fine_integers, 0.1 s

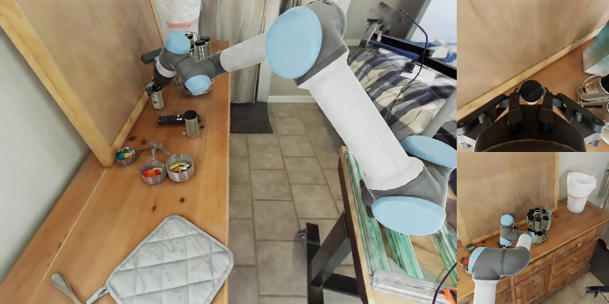R 882 -260 75, 59 -23 -77, -37 -93 0, 41. Camera 381 499 520, 18 -71 -68, -97 -23 -1
88215,-26019,7525,27929,-5387,10093,4095

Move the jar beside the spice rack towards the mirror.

88210,-26017,7512,27927,-5386,10096,752
